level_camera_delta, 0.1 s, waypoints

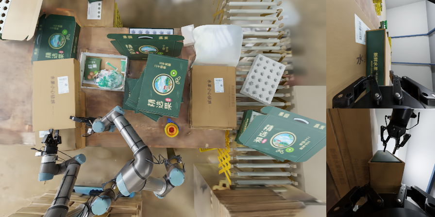R -680 961 18, -97 1 25, -1 -100 -1, 77. L -800 929 -82, -11 25 96, -2 -97 25, 47. Camera 1225, 0 100 9, 100 0 0

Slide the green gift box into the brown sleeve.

R500500500500500500460 L500500521501502499501
